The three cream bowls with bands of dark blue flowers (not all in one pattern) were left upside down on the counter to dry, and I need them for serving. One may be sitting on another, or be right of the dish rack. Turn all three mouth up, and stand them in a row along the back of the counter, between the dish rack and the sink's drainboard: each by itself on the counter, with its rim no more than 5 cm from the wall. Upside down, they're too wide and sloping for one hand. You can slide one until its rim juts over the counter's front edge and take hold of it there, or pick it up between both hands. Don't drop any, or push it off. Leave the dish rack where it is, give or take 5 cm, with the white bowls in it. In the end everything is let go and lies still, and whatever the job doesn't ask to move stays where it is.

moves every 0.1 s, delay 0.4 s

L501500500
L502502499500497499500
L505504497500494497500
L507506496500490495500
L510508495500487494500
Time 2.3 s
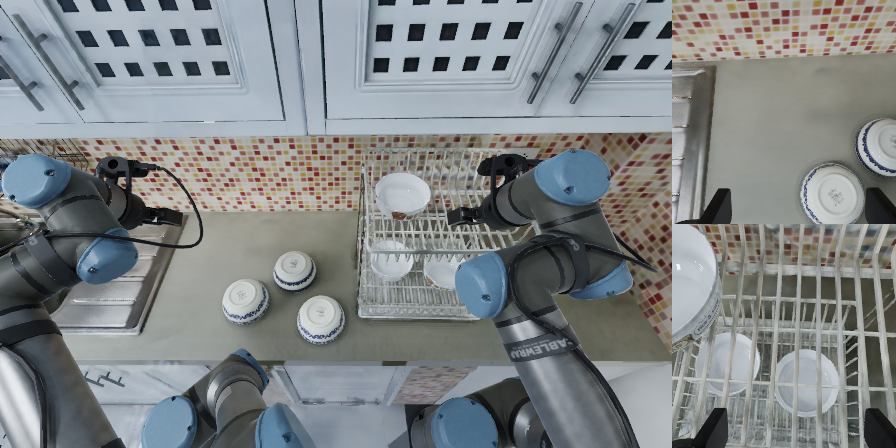C552 R576643363498587549600501502088 L397643368501587549600502495088

L511510494500485493500
L513511492500483493500
L513512491500481492500
L514513491500479491500
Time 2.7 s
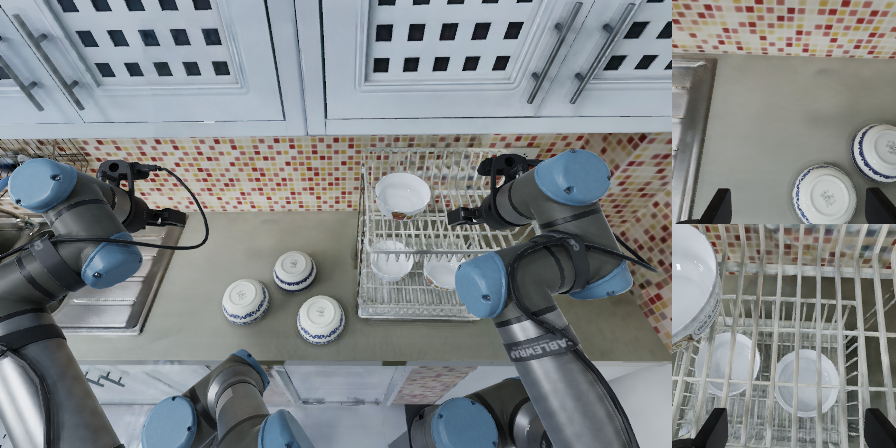C552 R576643363498587549600501502088 L399644367500587549600497504088

L514514490501478490500
L515514490501478490500
L514515489501478490500
L513515490501478490500
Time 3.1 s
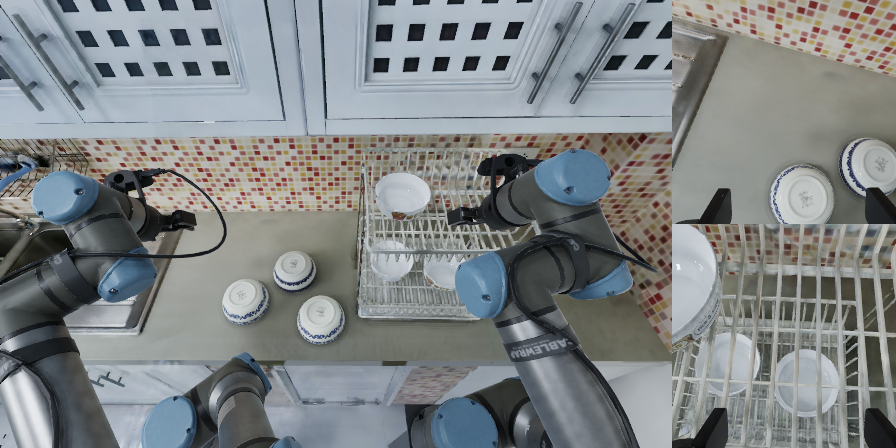C552 R576643363498587549600501502088 L403648364498587549596488527088

L512514490502479491500
L512513490502480491500
L510512490502481492500
L509511491502483492500
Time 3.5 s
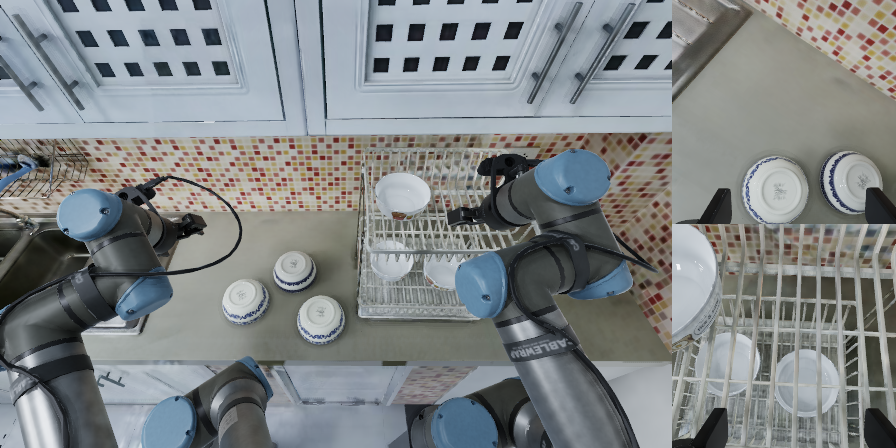C552 R576643363498587549600501502088 L408654360495587549582475552088

L507510493502486493500
L506508494501488494500
L505506496501491496500
L503503497501494498500
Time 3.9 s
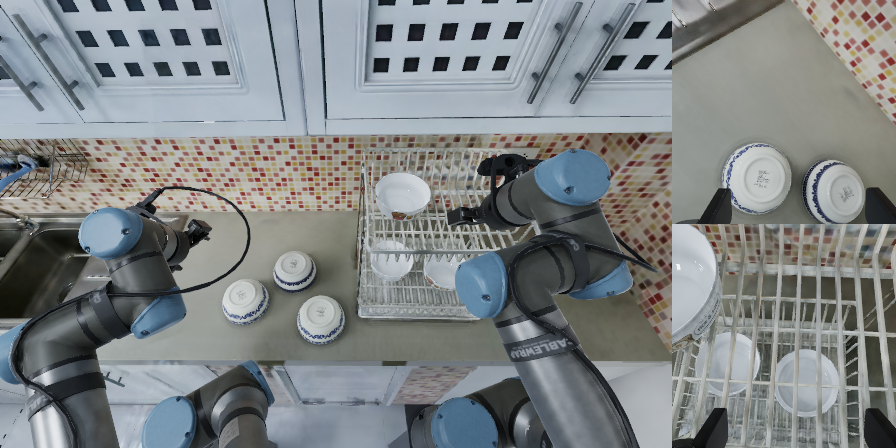C552 R576643363498587549600501502088 L412659357492586550563466570088

L501502499
hold
hold
hold
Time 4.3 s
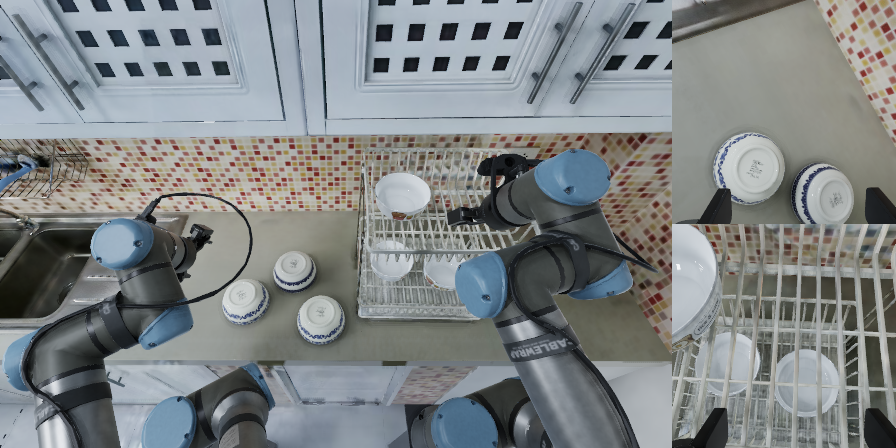C552 R576643363498587549600501502088 L414661355491586550550461577088

hold
L500501501
L501504504499498498500
L501509508497495495500
L502514512496492493500
L502518516495489491500
L504524519494487490500
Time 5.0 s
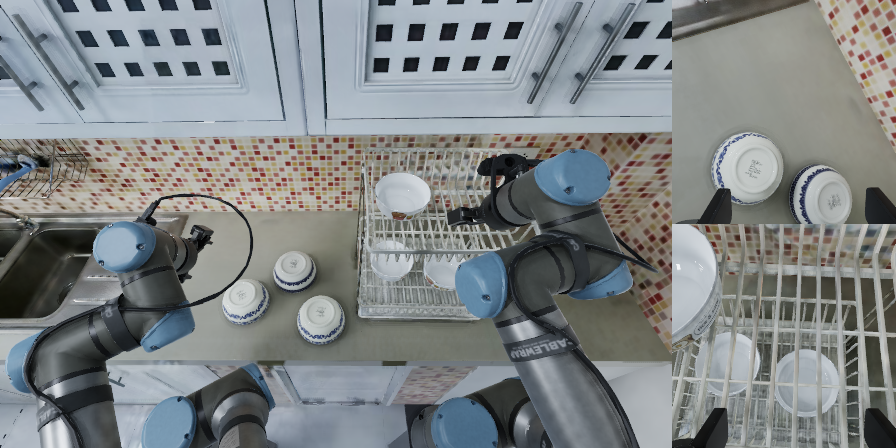C552 R576643363498587549600501502088 L415662355490586550548460578088

L505530521493485489500
L508534522492483489500
L510538522491481489500
L513542521490480489500
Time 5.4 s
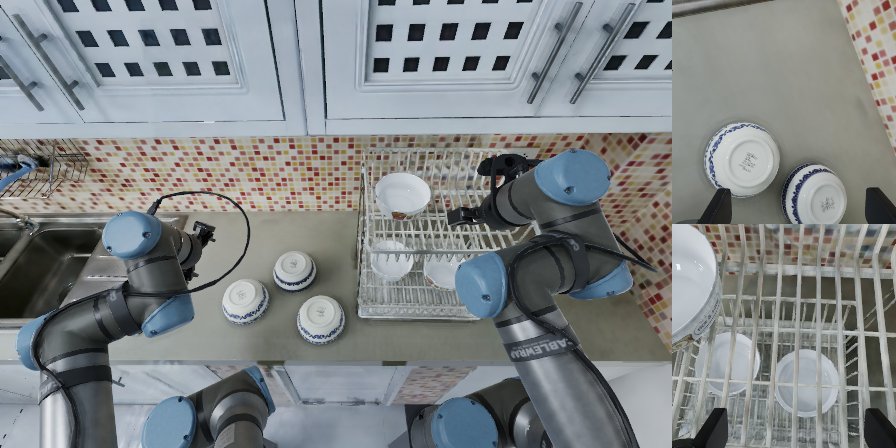C552 R576643363498587549600501502088 L415668359493589545535460585088

L515545520489480491500
L518549518488479492500
L519550515488479493500
L520549513489479494500
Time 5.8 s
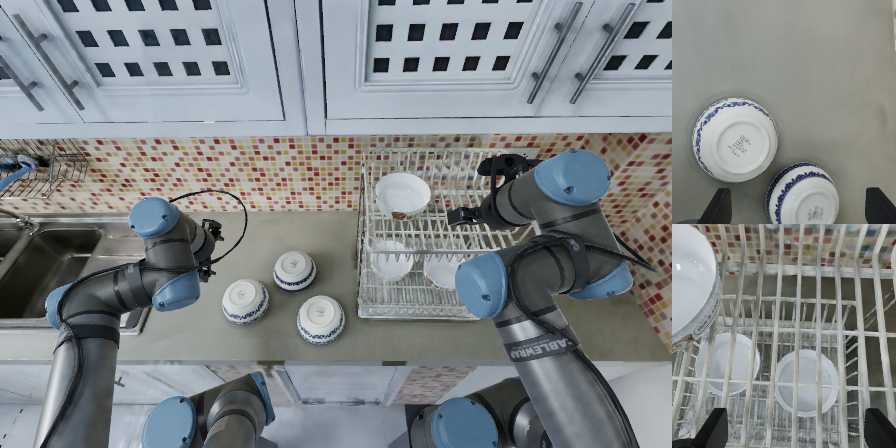C552 R576643363498587549600501502088 L418678366497593536514465593088

L520549509489480496500
L520548506490481497500
L519546503491482498500
L518542501492484499500
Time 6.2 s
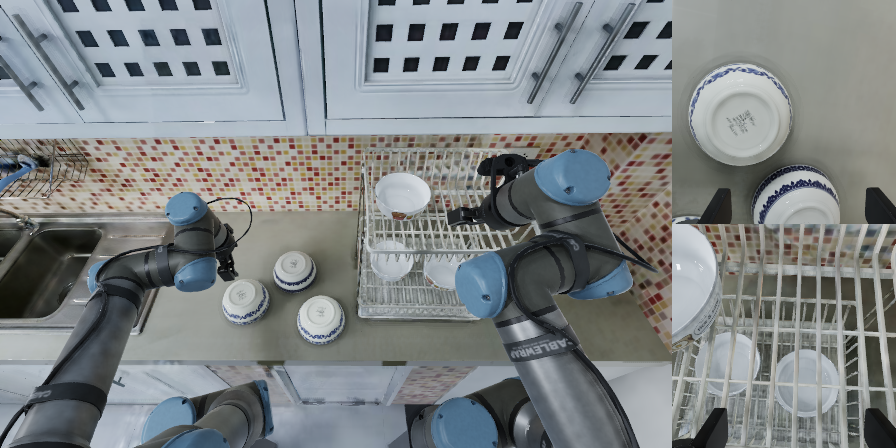C552 R576643363498587549600501502088 L424698374500598520481480596088

L516536499492486500500
L513529499494489501500
L510522499495491501500
L506513500497495500500
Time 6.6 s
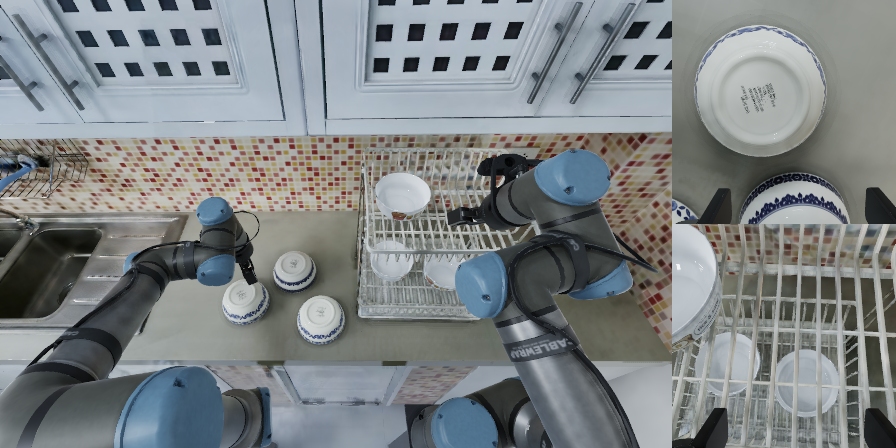C552 R576643363498587549600501502088 L431713376501600510460492591088

L502505500
L501501500
hold
hold
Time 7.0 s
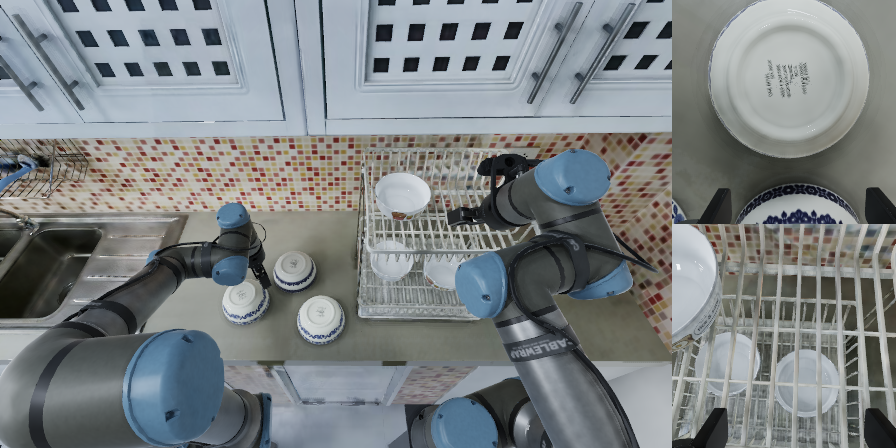C552 R576643363498587549600501502088 L436726376500600501446499584088

hold
L500510501
L500533501
L500552499
L500548498
L500525498
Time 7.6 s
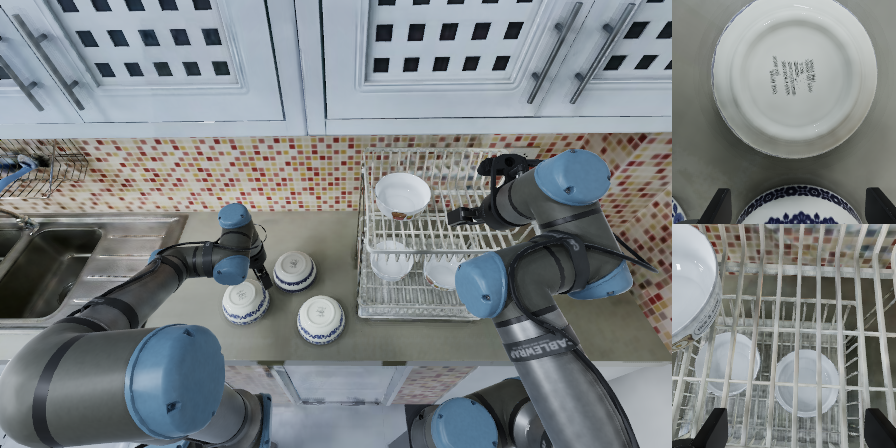C552 R576643363498587549600501502088 L437727376500600500445500584088

L500507499
hold
hold
hold
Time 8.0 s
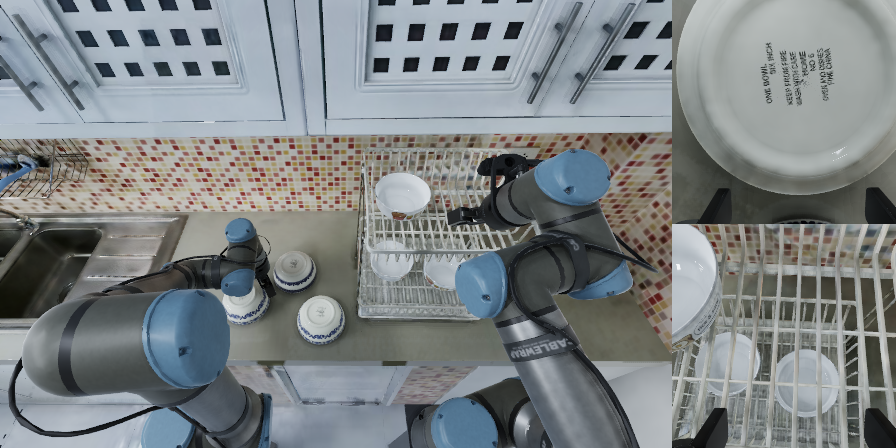C552 R576643363498587549600501502088 L437742375500600500445500584088

L494500497
L489500494
L486500492
L486499492
L486499491
L486500491
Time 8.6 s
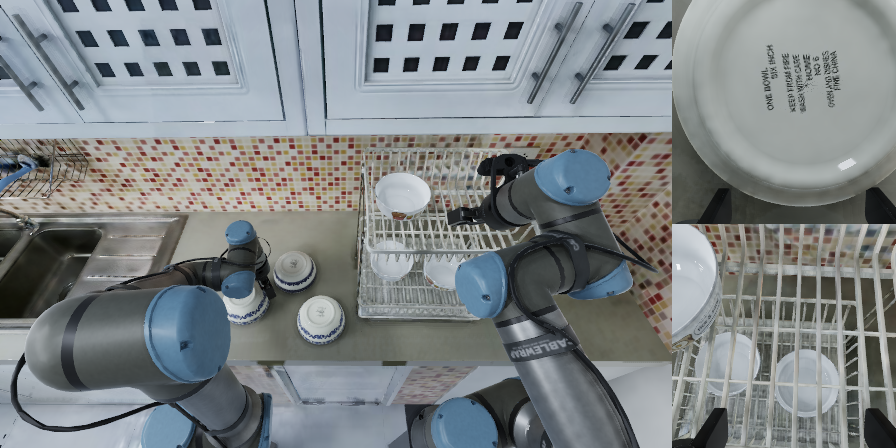C552 R576643363498587549600501502088 L436743375500600500445501584088

L486500491
L489500493
L489500493
L488500492
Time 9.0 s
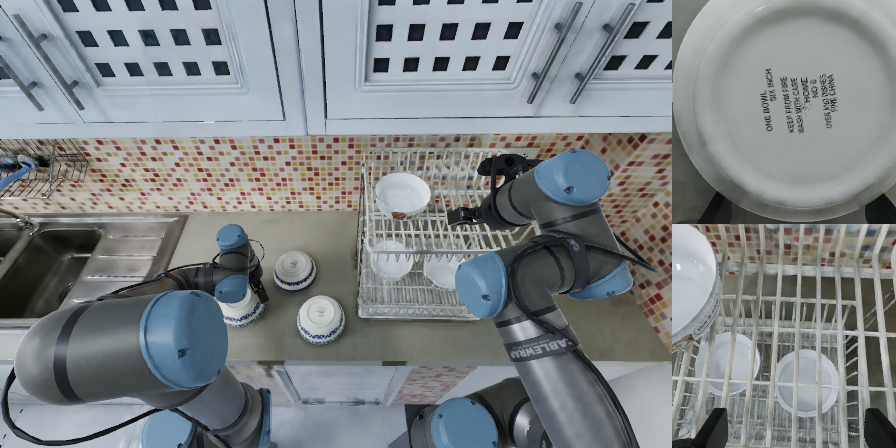C552 R576643363498587549600501502088 L431743371500600500445500584088

L485500491
L485500491
L486500491
L486500491
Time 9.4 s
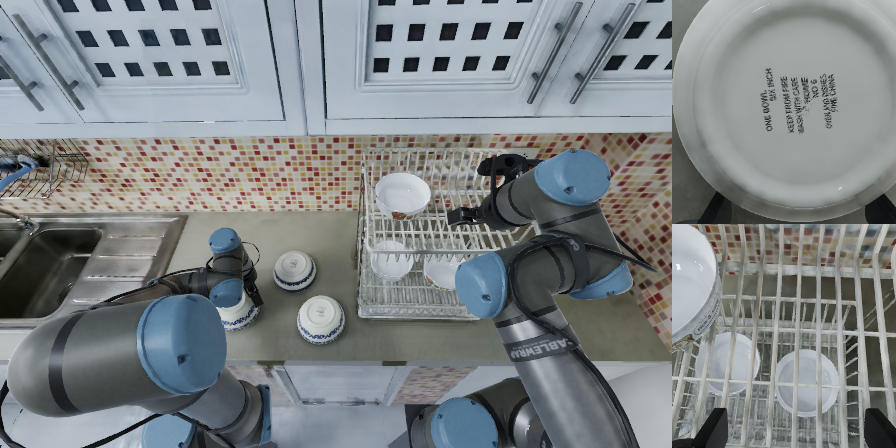C552 R576643363498587549600501502088 L427743369500600500445500584088

L486500491
L489500493
L489500493
L488500492
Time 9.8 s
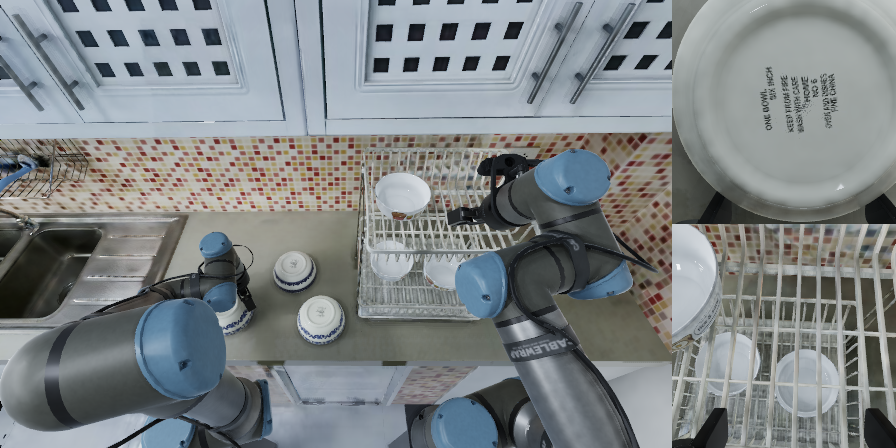C552 R576643363498587549600501502088 L422743365500600500445500584088

L485500490
L486500490
L486500491
L486500491
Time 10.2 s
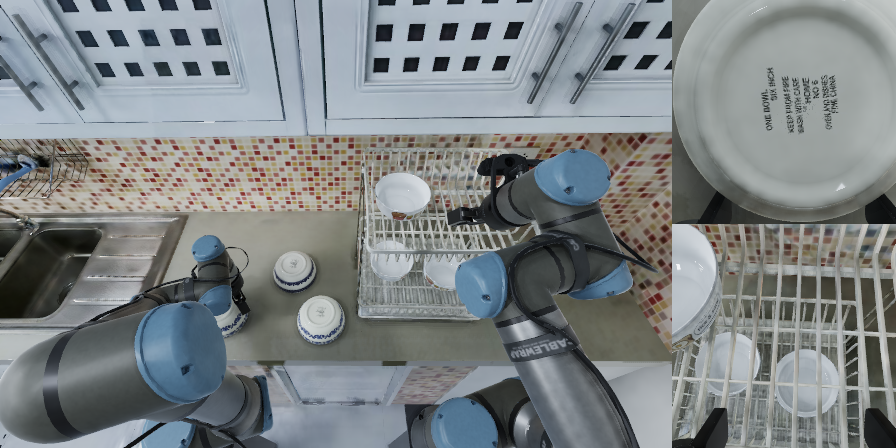C552 R576643363498587549600501502088 L417743363500600500445500584088

L485500491
L489500492
L489501492
L489501492
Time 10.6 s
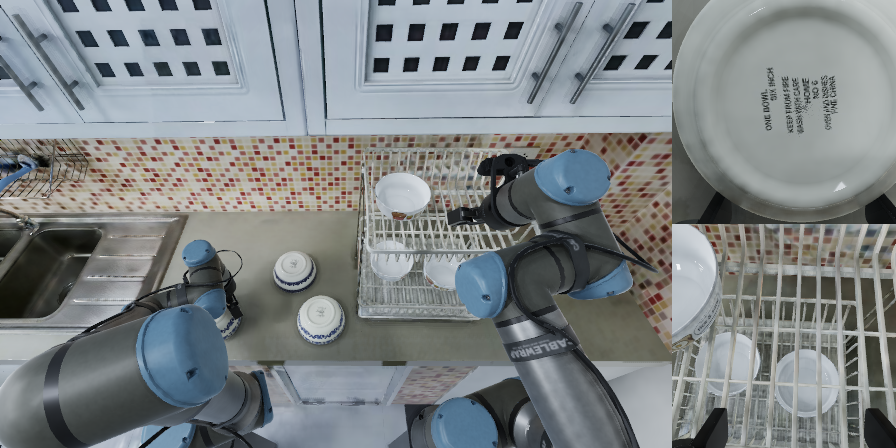C552 R576643363498587549600501502088 L412743359500600500445500584088

L486500490
L486500491
L485500490
L486500491
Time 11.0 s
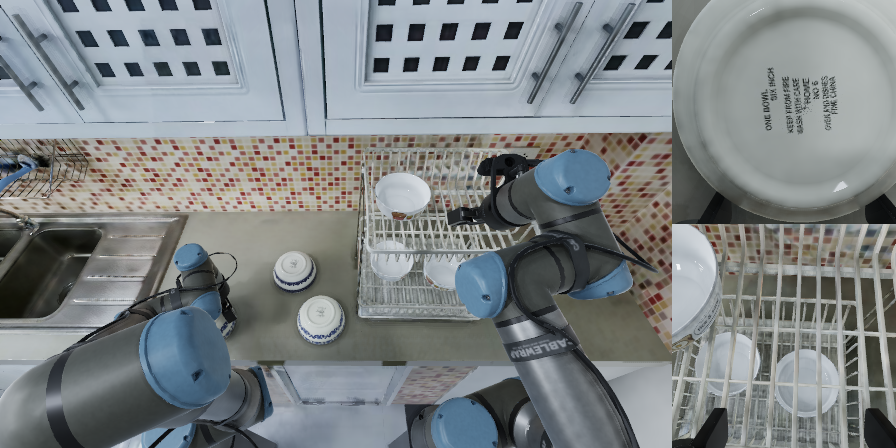C552 R576643363498587549600501502088 L408743356500600500445500584088

L486500490
L489500493
L489501492
L488500492
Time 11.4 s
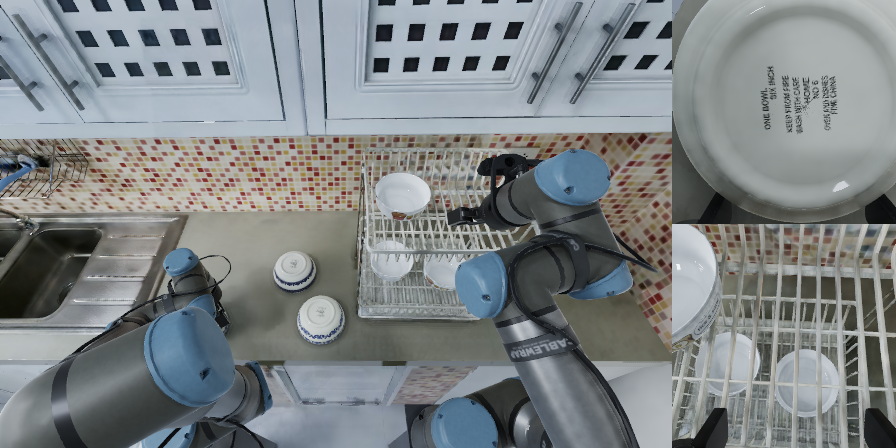C552 R576643363498587549600501502088 L403743353500600500445500584088

L486500490
L486500491
L486500491
L486500490
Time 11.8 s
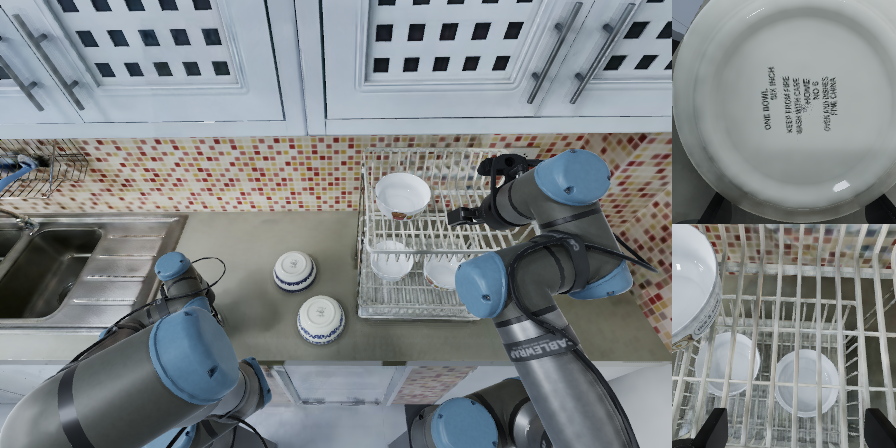C552 R576643363498587549600501502088 L399743350500600500445500584088

L486500490
L490501492
L489501493
L489500492
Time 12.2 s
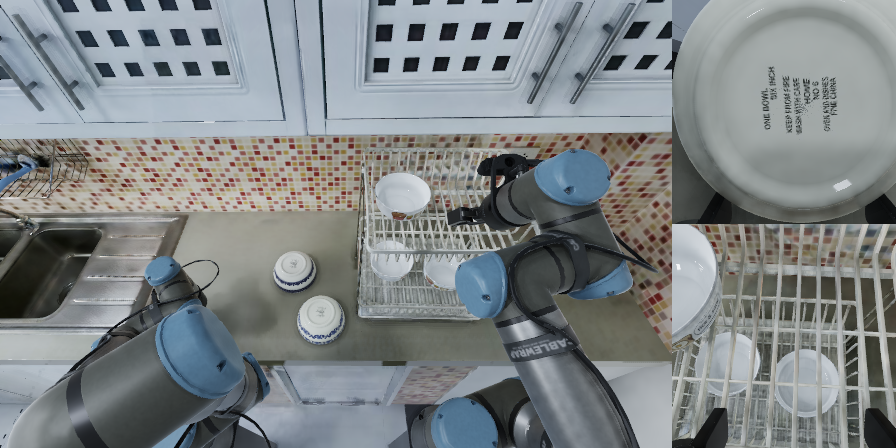C552 R576643363498587549600501502088 L394742347500600500445500584088

L486500491
L486500490
L486501490
L486500490
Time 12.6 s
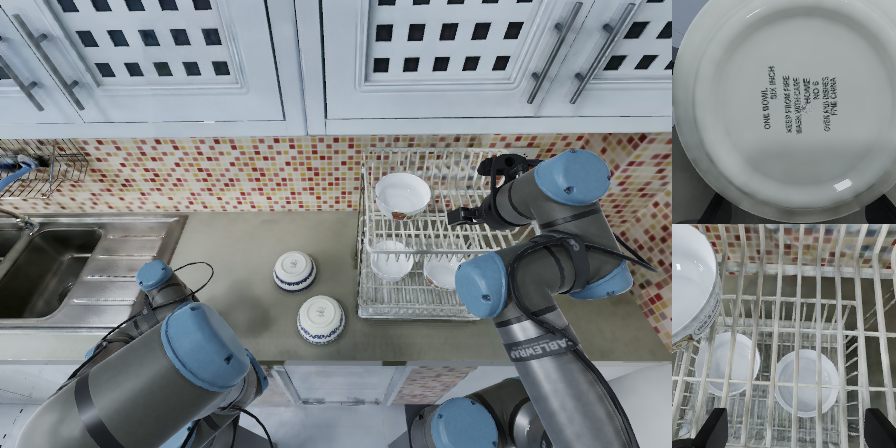C552 R576643363498587549600501502088 L390743344500600500445500584088

L487500491
L490500493
L490500493
L489500492
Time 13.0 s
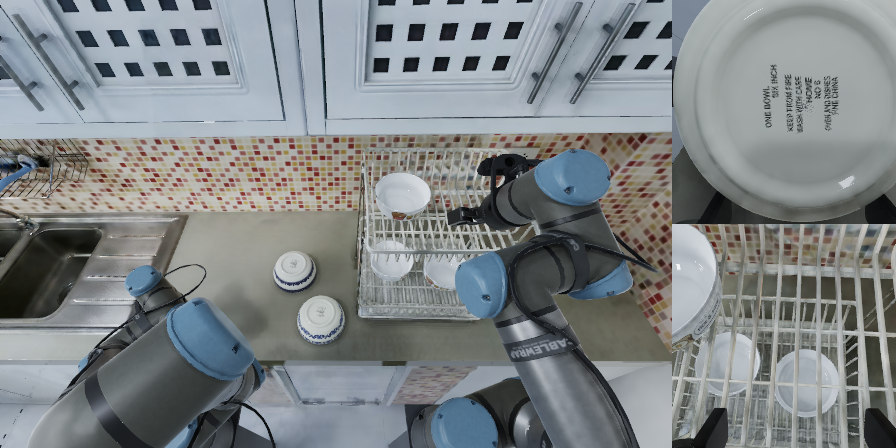C552 R576643363498587549600501502088 L385743341500600500445500584088

L486500490
L488501492
L493501495
L498501498
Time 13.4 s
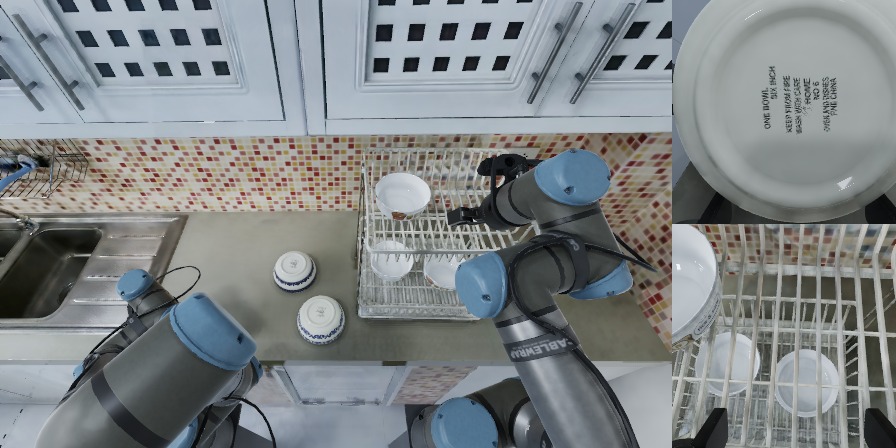C552 R576643363498587549600501502088 L381743339500600500445500584088

L502494500
L503488501
L504484503
L504484503
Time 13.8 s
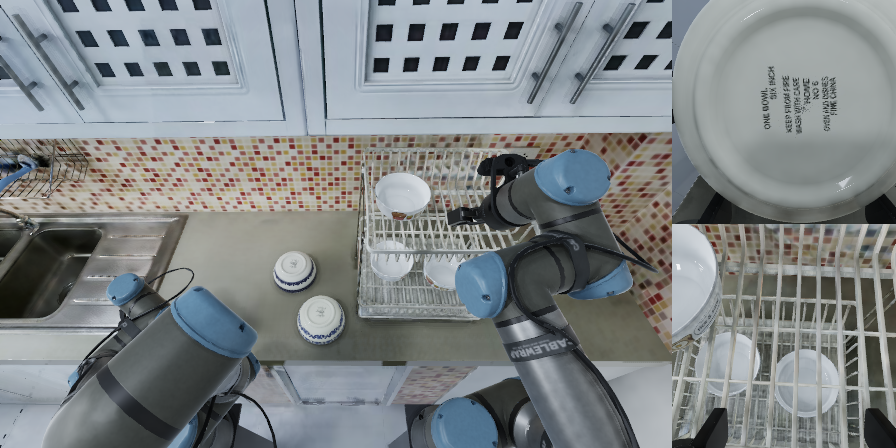C552 R576643363498587549600501502088 L377743336500600500445500584088

L504484503
L504484503
L504484503
L504484503
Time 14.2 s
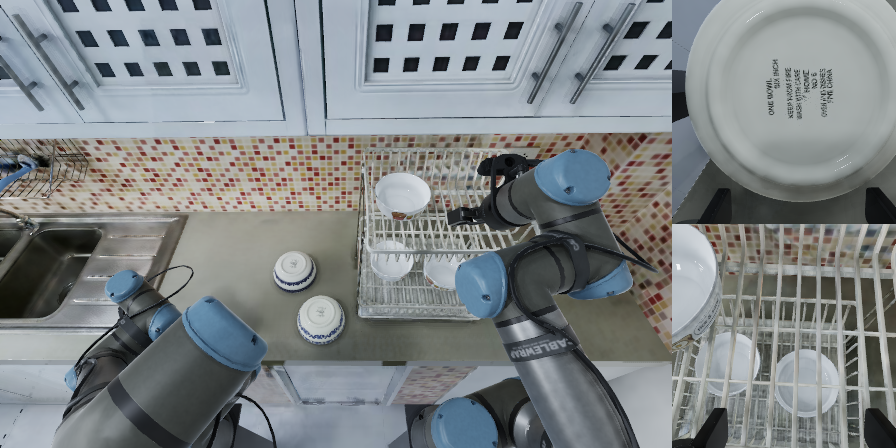C552 R576643363498587549600501502088 L378739336500600500445500583088

L502489502
L501495501501499500460
L500499500500499500460
L500500500500500500460
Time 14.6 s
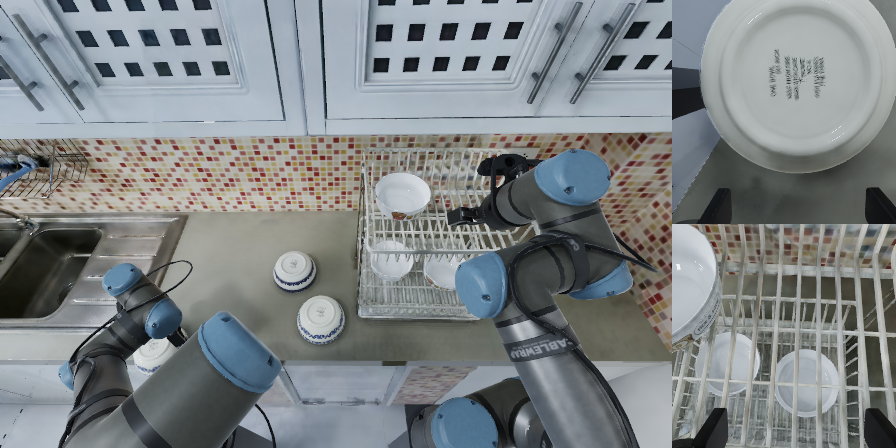C552 R576643363498587549600501502088 L380733337500600500445500583088

L500500500500500500469
L500500500500500500484
L500500500500500500494
hold
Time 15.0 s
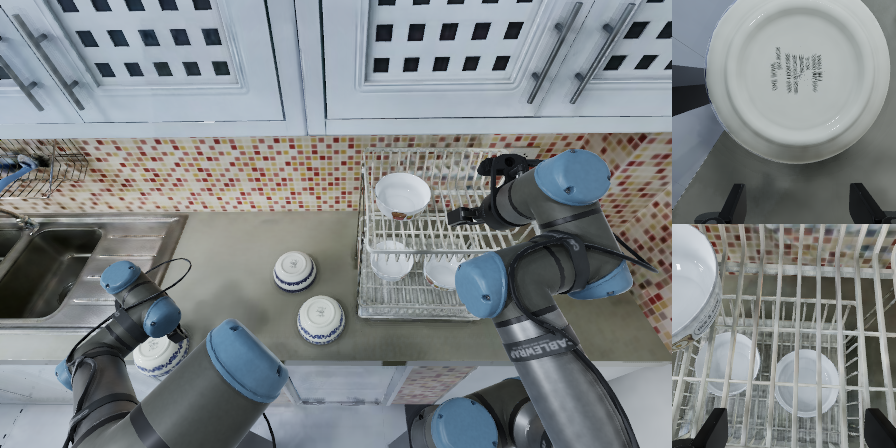C552 R576643363498587549600501502088 L380731337500600500444500583064

hold
hold
hold
hold
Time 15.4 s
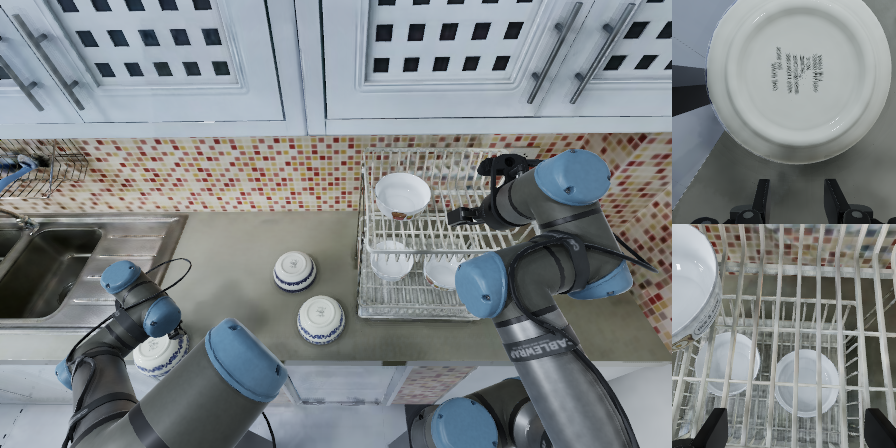C552 R576643363498587549600501502088 L380731337500600500444500583040

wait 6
L498498501500498499500
L493493505501493496500
L485486509502486491500
L475478512502479486500
L466469514503474482500
L457461515504469479500
L450454513506465477500
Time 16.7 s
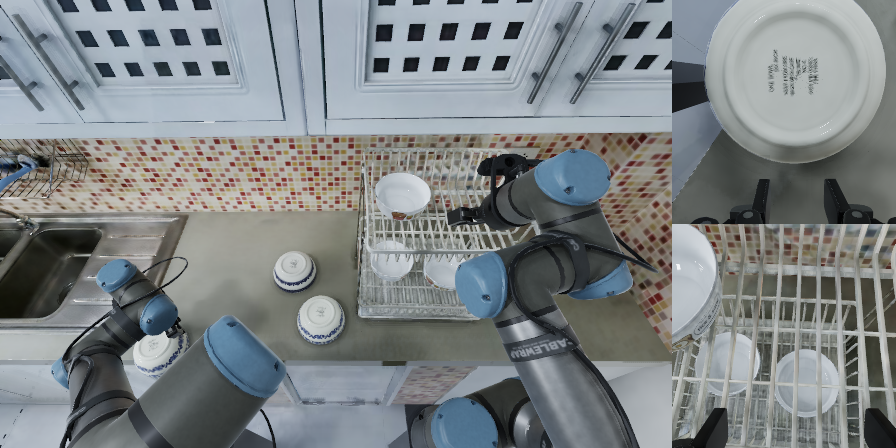C552 R576643363498587549600501502088 L379730338501600500443501582040

L442448509506462476500
L437444504507461476500
L433442499508462477500
L434444494508464478500
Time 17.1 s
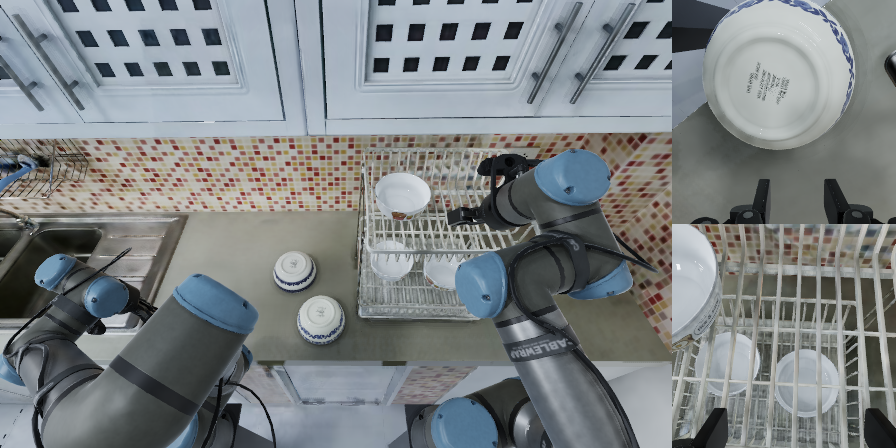C552 R576643363498587549600501502088 L365717343524596510419514556040

L437448489508467481500
L446456487507472484500
L457466487506478488500
L473479491503487492500
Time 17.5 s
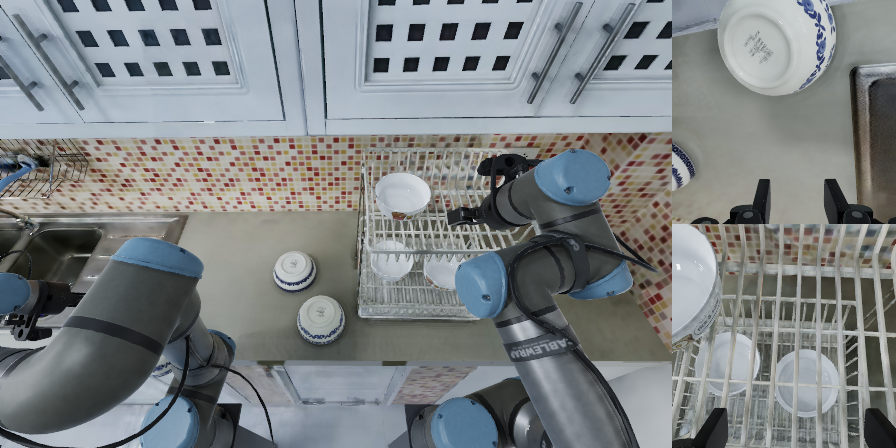C552 R576643363498587549600501502088 L342697344540584536409537516040

L488491495501494496500
L497498499
hold
hold
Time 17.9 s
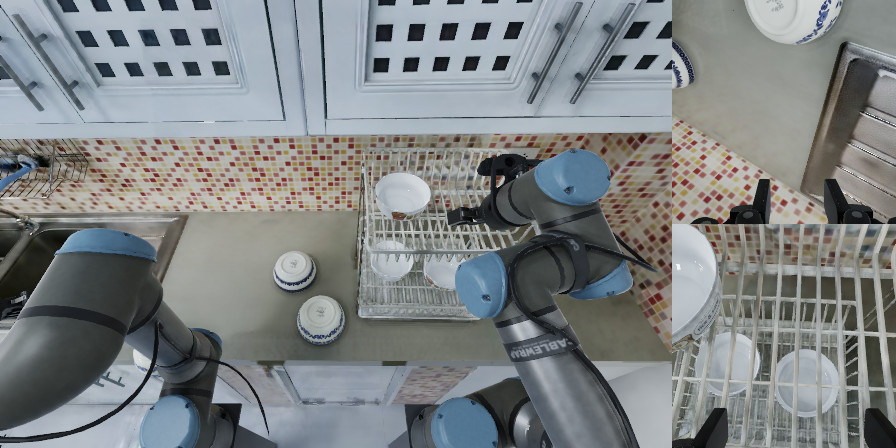C552 R576643363498587549600501502088 L325682340540573555415553492040

hold
L499503498
L498512495501501496500
L496524490502502493500
L494536484502503488500
L494546479503503486500
L497555475505504482500
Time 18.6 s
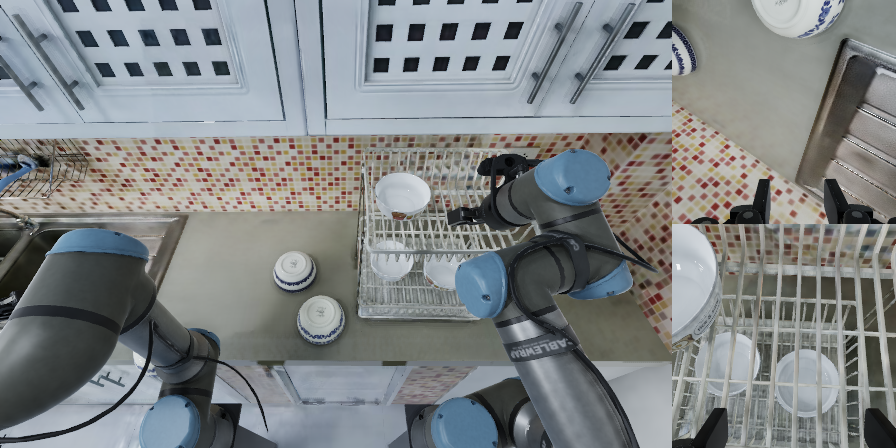C552 R576643363498587549600501502088 L322680339540571558418556488040

L501561473508504480500
L507564470510504477500
L513565469512503476500
L520563469515503474500
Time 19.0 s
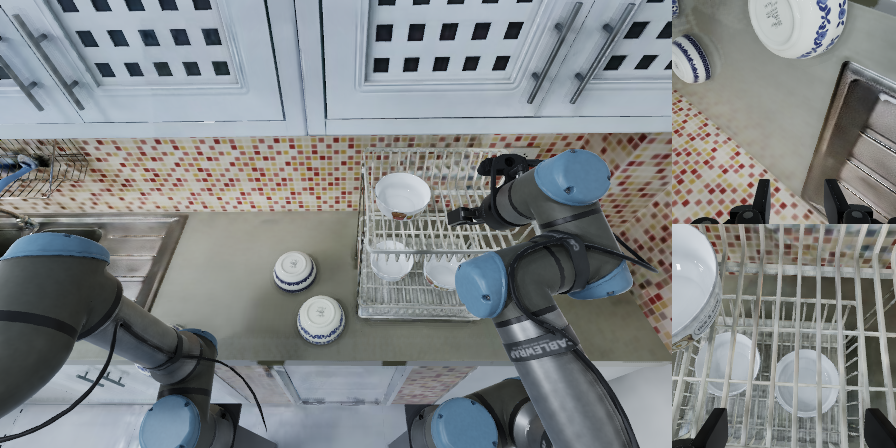C552 R576643363498587549600501502088 L320691334550564558425566492040

L525560470518502474500
L531555472521500474500
L534549474523498474500
L537542477525496474500
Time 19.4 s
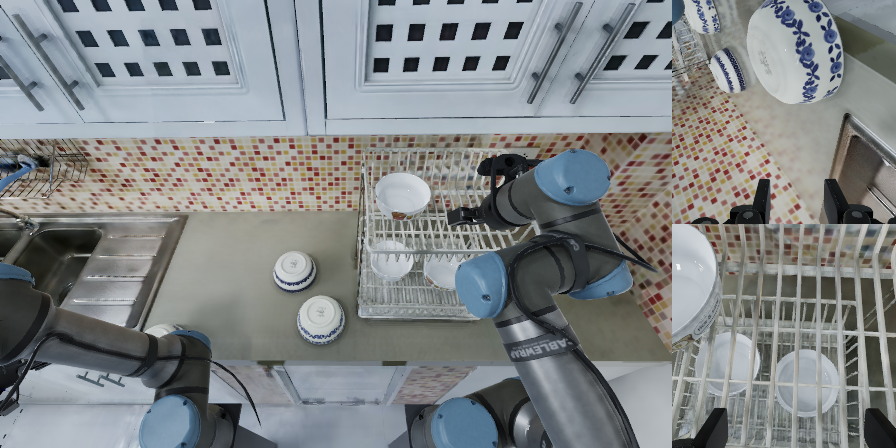C552 R576643363498587549600501502088 L323717322569536563449586507040

L537535480526494476500
L537529483526492477500
L535522486526490478500
L532517488525489480500
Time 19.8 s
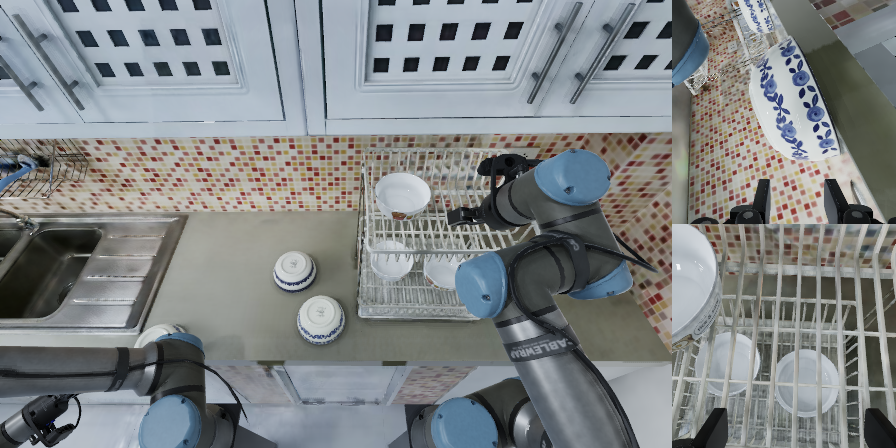C552 R576643363498587549600501502088 L335737312574494567479592532040

L528512490523489482500
L525509492521489484500
L521506493518490486500
L517504495514491489500
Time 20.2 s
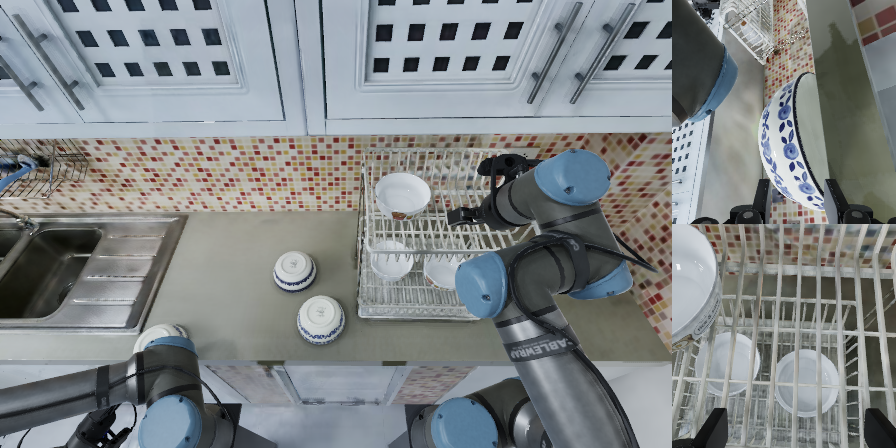C552 R576643363498587549600501502088 L348747307559452564499579561040

L512502496510493492500
L507501498506495495500
L503500499503498498500
hold
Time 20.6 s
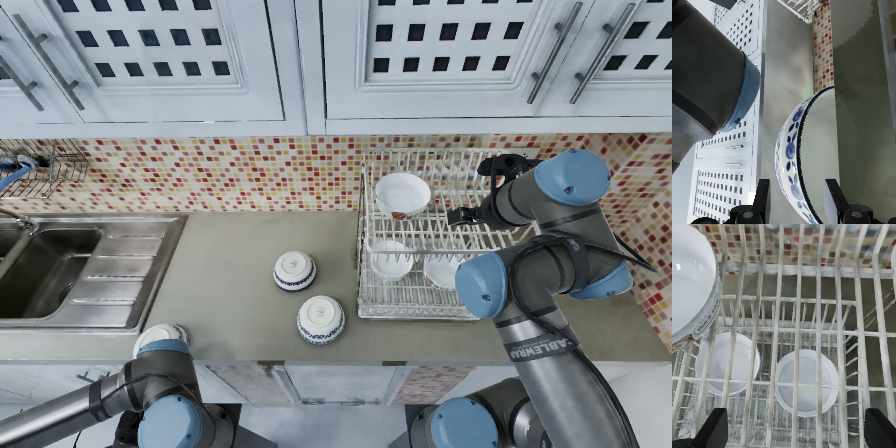C552 R576643363498587549600501502088 L357751304539426555503561579040

hold
hold
hold
L502495502
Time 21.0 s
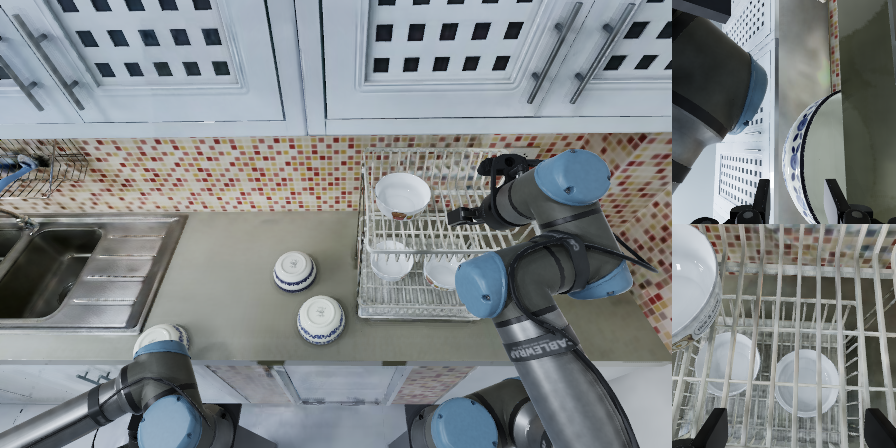C552 R576643363498587549600501502088 L359751303532421552502555584040

L504491506
L506487508
L506487509
L505490506
L504491507
L504490507
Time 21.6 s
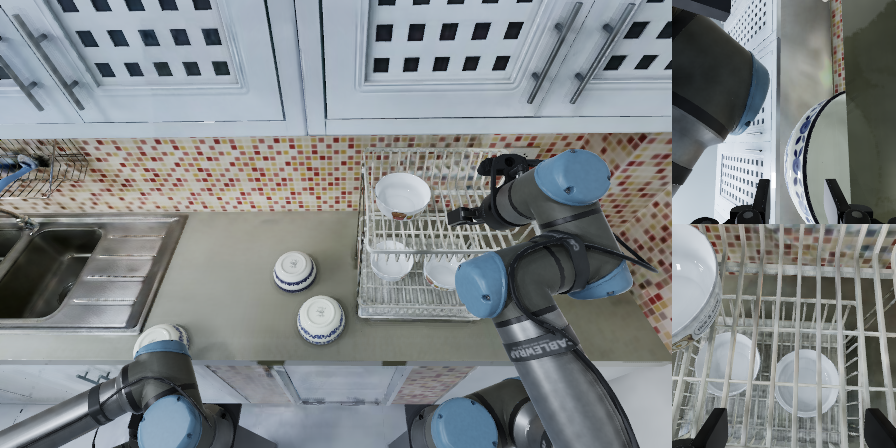C552 R576643363498587549600501502088 L360749304532420551502554584040

L505487509
L506487508
L504490507
L503493505
